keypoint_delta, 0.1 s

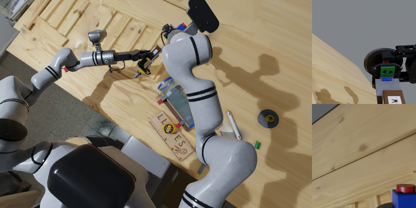R 4 527 367, -10 75 65, 65 55 -53, 44. L -86 570 320, 100 4 7, 7 -73 -68, 30. Camera 763, -10 97 20, 99 10 0

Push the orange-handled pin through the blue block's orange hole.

R499495495491491510511508494 L500500500498522520502478479
